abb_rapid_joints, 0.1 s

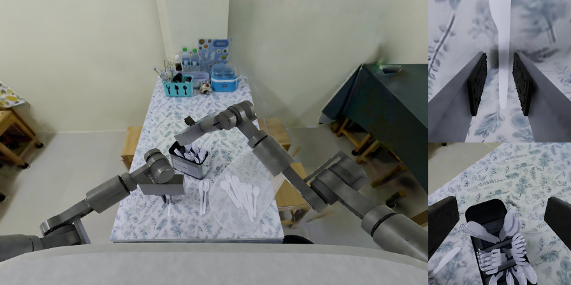R joints 156 -105 -129 -44 36 59 -6, 656 124 245, 50 51 -70, 70 -71 -1, 79. L joints -111 -91 144 -82 -16 96 -55, 459 201 23, 0 1 -100, 2 -100 -1, 23. Torso joints 359. Base. Head 0 49. Camera 61 2 868, 66 0 -76, 0 -100 0
T_ROB_R: MoveAbsJ [155.7,-105.1,-129.0,-44.0,35.6,59.2,-6.3], vmax, fine, tool0;
T_ROB_R: g_MoveTo 78.9;
T_ROB_L: MoveAbsJ [-111.1,-90.9,144.2,-82.3,-16.4,95.9,-55.0], vmax, fine, tool0;
T_ROB_L: g_MoveTo 23.5;
Set_torso [359.3];
Set_base [0.0,0.0,0.0];
Set_head [0.0,48.7];

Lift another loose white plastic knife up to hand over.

T_ROB_R: g_MoveTo 80.1;
T_ROB_L: MoveAbsJ [-111.0,-91.2,144.2,-81.3,-16.2,95.0,-54.9], vmax, fine, tool0;
Set_head [0.0,48.6];
